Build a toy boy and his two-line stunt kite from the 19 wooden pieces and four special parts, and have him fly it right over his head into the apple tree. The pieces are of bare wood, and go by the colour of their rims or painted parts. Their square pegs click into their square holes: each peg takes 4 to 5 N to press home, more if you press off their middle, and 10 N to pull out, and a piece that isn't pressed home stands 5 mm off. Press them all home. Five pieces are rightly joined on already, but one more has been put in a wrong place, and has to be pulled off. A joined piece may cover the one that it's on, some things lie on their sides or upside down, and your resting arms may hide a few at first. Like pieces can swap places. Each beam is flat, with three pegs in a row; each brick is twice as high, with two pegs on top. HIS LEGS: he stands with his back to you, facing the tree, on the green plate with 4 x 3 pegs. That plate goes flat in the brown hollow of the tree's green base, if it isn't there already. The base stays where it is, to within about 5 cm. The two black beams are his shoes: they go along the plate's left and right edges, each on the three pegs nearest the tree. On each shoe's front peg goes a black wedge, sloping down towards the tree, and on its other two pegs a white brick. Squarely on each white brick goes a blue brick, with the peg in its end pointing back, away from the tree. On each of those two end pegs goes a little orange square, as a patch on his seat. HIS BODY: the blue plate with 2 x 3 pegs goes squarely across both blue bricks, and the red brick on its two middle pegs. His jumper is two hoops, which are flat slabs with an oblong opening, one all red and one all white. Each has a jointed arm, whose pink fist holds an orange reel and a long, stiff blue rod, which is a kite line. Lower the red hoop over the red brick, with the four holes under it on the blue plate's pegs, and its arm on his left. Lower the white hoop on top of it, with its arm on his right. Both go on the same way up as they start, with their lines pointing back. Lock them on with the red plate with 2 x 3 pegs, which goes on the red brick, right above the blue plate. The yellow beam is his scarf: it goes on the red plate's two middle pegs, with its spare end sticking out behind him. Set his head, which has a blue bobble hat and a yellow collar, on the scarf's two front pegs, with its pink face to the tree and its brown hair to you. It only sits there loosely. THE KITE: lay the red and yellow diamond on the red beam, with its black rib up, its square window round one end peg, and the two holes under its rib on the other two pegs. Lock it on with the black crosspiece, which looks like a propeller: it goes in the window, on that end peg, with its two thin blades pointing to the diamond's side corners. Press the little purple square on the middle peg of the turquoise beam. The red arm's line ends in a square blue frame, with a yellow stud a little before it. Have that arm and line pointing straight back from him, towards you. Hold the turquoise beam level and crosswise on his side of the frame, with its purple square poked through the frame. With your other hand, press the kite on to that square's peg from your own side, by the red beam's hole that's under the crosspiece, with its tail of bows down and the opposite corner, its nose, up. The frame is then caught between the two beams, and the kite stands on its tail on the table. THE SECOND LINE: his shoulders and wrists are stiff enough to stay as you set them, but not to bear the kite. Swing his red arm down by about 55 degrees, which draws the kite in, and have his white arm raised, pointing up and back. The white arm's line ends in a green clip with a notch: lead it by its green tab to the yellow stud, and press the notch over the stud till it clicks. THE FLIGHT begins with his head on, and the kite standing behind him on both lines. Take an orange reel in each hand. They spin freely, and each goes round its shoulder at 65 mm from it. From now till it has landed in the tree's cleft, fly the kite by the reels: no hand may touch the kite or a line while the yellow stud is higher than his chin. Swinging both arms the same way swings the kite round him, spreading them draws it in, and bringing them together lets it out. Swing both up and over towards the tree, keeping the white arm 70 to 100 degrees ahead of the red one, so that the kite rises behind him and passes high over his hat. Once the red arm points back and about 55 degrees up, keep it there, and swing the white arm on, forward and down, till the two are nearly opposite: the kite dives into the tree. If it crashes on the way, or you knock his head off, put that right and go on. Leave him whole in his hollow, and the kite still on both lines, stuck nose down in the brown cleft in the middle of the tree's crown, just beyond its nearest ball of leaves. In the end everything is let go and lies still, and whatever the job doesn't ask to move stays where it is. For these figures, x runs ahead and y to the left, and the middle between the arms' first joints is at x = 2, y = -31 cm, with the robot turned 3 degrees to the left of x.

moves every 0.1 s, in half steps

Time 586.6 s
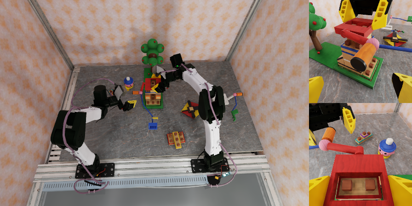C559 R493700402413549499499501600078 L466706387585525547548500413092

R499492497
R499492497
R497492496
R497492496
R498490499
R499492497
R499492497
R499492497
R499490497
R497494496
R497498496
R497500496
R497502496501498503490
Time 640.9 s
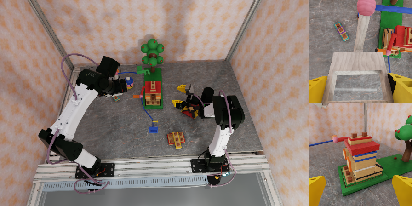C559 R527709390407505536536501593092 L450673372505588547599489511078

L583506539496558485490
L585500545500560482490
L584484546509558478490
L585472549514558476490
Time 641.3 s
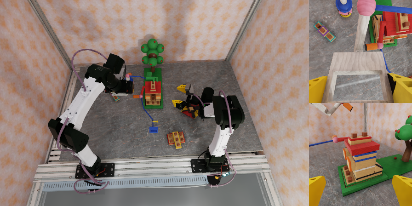C559 R527709390407505536536501593092 L458679376516592536598488487078

L586470552518558473490
L589470555519558471490
L587472554520558470490
L587472554522558469490
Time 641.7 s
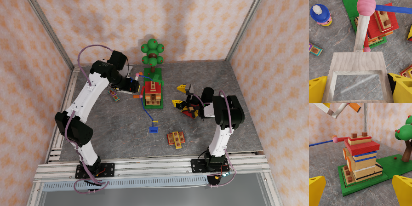C559 R527709390407505536536501593092 L466682382529591531592483464078

L586470552525558468490
L586468552525558468490
L586466552528558467490
L584464551529558465490
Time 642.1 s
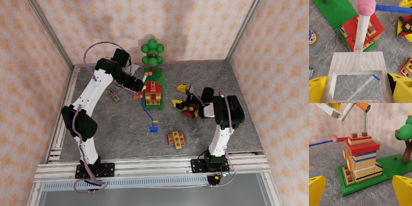C559 R527709390407505536536501593092 L474684387542587525579479442078

L581466547529558463490
L581464545531558464490
L579464544532556462490
L578462541533556461490
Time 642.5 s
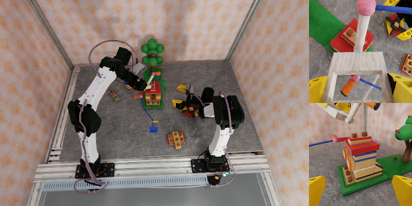C559 R527709390407505536536501593092 L481687392554582520561478424078

L574462539534556459490
L572462540536556460490
L571462537537554458490
L570460535538554459490
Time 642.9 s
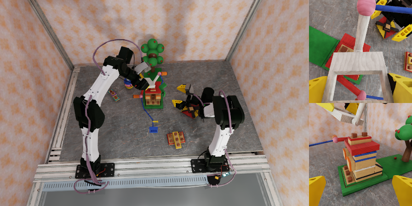C559 R527709390407505536536501593092 L486689396564576514544480412078

L567460531539552457490
L563460531539552457490
L559460529538550454490
L555460528538550454490
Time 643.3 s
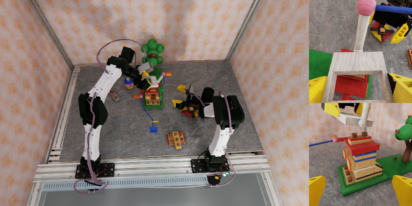C559 R527709390407505536536501593092 L492691400575566508520489403078

L550468520535544457490
L544474515530538461490
L535476506523528467490
L529480501517520470490
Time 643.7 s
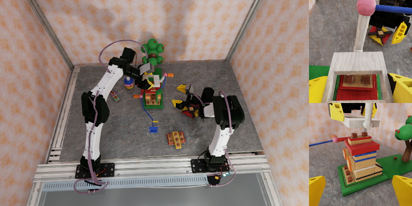C559 R527709390407505536536501593092 L495693402580559504507498400078

L525488499511516474490
L521484499509512478490
L521468504510512476490
L521468502510510476490
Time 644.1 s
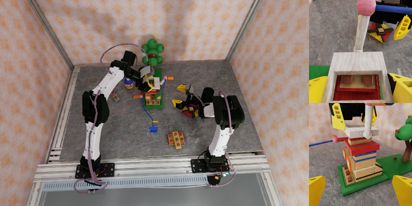C559 R527709390407505536536501593092 L496698402581559503506498400078

L520472501507510477490
L519476498506510479490
L519468498505510480490
L519462498506510479490
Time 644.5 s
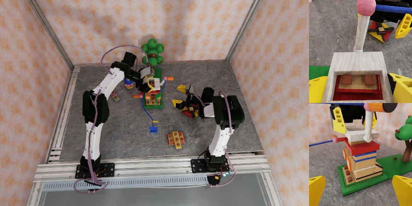C559 R527709390407505536536501593092 L496700402581558503505498400078

L518460500506510479490
L518460500506510479490
L519460498506510479490
L519460498506510479490
L519460498506510479490
L519462498506510479490
L519462498505510480490
L517464497504508482490
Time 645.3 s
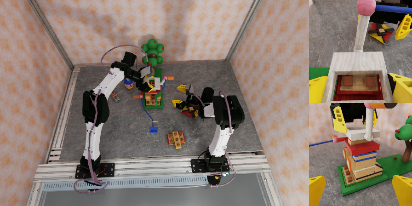C559 R527709390407505536536501593092 L496699403582557503504499400078

L515466496504508482490
L515466496504508482490
L513468496502508483490
L514468494502508483490
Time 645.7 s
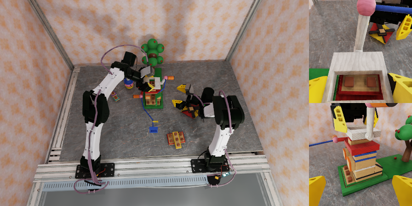C559 R527709390407505536536501593092 L497699403582557504504500400078

L514468494502508483490
L514468494502508483490
L514468494502508483490
L514468494502508483490
L514470494501508485490
L512472495501508485490
L509476496501506489490
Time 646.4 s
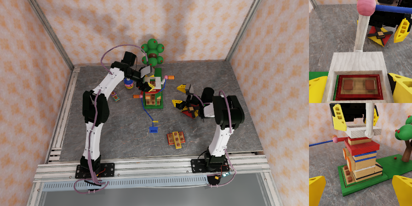C559 R527709390407505536536501593092 L497697403584554502503500400078

L508478497501504489490
L508480497502504492490
L508480497502504492490
L506482496502504492490
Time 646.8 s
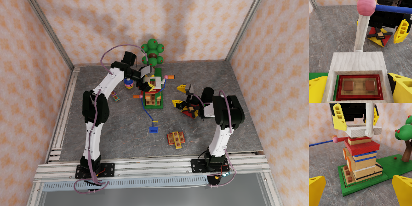C559 R527709390407505536536501593092 L498697403584554502503500400078

L506482496502504492490
L506482496502504492490
L506482496499504493490
L506482496499504493490
L504484496501502494490
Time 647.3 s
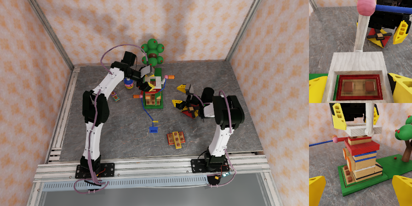C559 R527709390407505536536501593092 L498697403585553502502500400078

L504484497
L504486497
L504486497
L504486496
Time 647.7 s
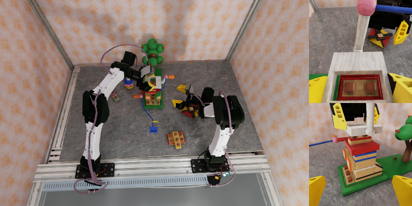C559 R527709390407505536536501593092 L498696403585552502502501400078

L503486495
L503486495
L503486495
L503486495
L503486495
L503486495
L503488495
L502490496
L501490498
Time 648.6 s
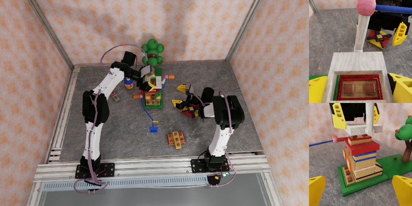C559 R527709390407505536536501593092 L498696403586551501501501400078

L501490498
L501490498
L501490498
L501500498
L499516497497500501490
L497524496
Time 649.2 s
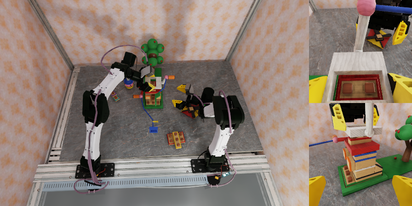C559 R527709390407505536536501593092 L498698402586551501501500400078

L499516497
L500508500
hold
hold
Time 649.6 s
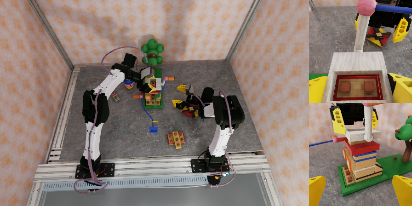C559 R527709390407505536536501593092 L498699402586552500501499400078

hold
hold
L497500501
L496500503
L496500503
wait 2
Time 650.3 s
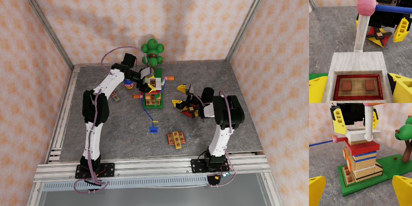C559 R527709390407505536536501593092 L498699403586551501501499400078

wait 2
L500504500
L500506500
L500510500
L501512498
L500516500
L501516498
L500510500
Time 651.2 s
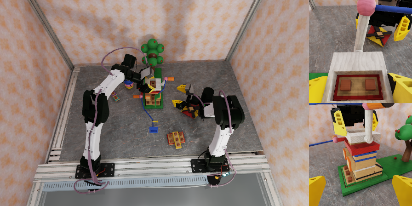C559 R527709390407505536536501593092 L498701402586551501501499400078

L500508500
L500508500
L500508500
L500508500
L499508497
L499508497
L499508497
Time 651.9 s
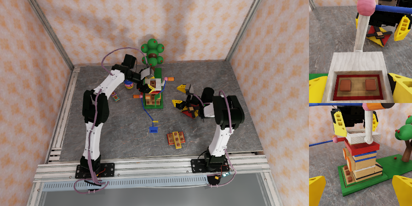C559 R527709390407505536536501593092 L498701403586551501501499400078

L498506499
L498506499
L498506499
L498506499
L498504499
L498504499
L498504499
L498504499
L498506499
L498504499
L500508500
L500512500503498499490
L498524499499498502490
L494528499496496507490
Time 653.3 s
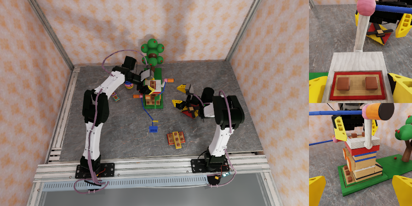C559 R527709390407505536536501593093 L498704402586551500501499400078

L492524498495494511490
L487534498491494513490
L488534496491494513490
L488532496491494513490
L488532496491494513490
L492522498495494511490
L496510500497496505490
L498498499499498502490
L500488500503498499490
L500488500
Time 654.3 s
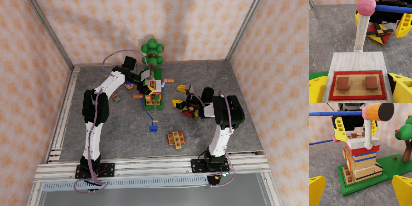C559 R527709390407505536536501593093 L498704402586551500501499400078

L500488500
L500488500
L500488500
L500488500
L500488500
L500488500
L500488500
L500488500
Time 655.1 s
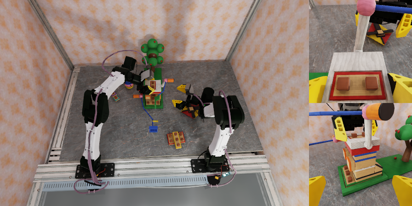C559 R527709390407505536536501593093 L498704402586550501501499400078

L500488500
L500492500
hold
hold
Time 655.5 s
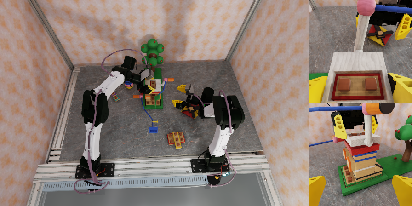C559 R527709390407505536536501593093 L498703402587550502502500400078

hold
L500504500
L500508500
L500512500
L500514500
L497522501496500503490
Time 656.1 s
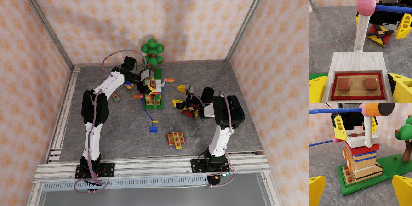C559 R527709390407505536536501593093 L498703402587550502502501400078

L496528500495498506490
L494536499493498510490
L490544497489496513490
L488552496488496514490
L487560496487496518490
L487560496485496517490
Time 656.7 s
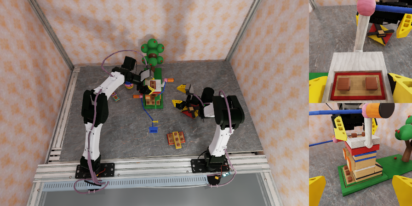C559 R527709390407505536536501593093 L498704402586551502502501400078

L487558496486496515490
L491542496490498511490
L496528498493500505490
L496524498493500505490
L498520499496500504490
L498520499
L498520499496500504490
L498520499494500504490
L498520499494500504490
L498520499
L498520499
L498520499
L498520499496500504490
L498520499
L498520499
L498518499
L498518499
L498518499
L498510499497500501516
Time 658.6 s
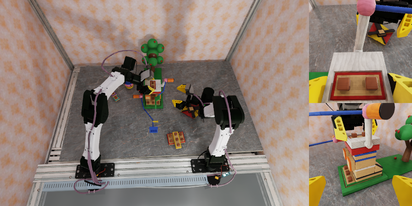C559 R527709390407505536536501593093 L498704403586551502502501400078

L500500500500500500516
L500500500500500500514
hold
R502488505496508500469 L491472500503500499500
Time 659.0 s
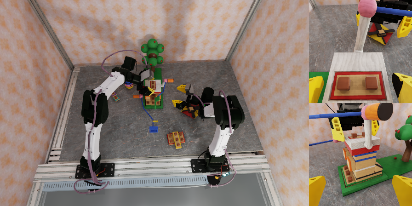C559 R527709390407505536536501593085 L498704403586551502502501400092

R501476512490516502469 L482444500507500499500
R502466514486520502484 L476424499510500498500
R504464518478528505500 L465404503512498495500
R502472519469532505500 L457398501512496495500
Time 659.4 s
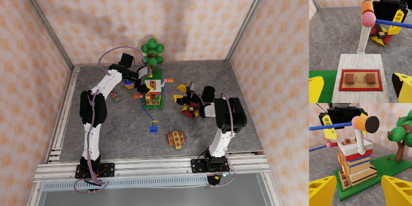C559 R528704392410506544544505589062 L494697404586551505505502400092

R504486518462536505500 L451400505509486491500
R510494516457538505500 L449404508506480487500
R511500510467530504500 L462428505504482488500
R513502509467532504500 L463432511504478484500
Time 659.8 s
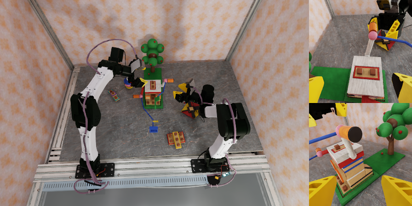C559 R529702395418512556557519580062 L486683405587547516514506401092

R513504504467532504500 L462436514504474482500
R511502501471528504500 L466446514504476484500
R516498499471530504500 L458428517510474480500
R521502499470534503500 L455416518516470477500
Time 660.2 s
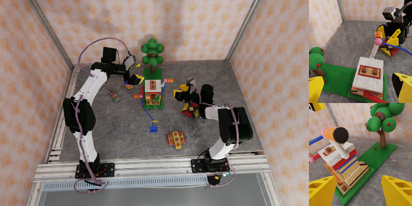C559 R530703396426519565567529568062 L480676405587541526527504404092

R515502496474528503500 L464432513514476480500
R520502492474532503500 L470446516523478480500
R525506490472536502500 L474462516532478480500
R533506483468542502500 L470482507538478481500
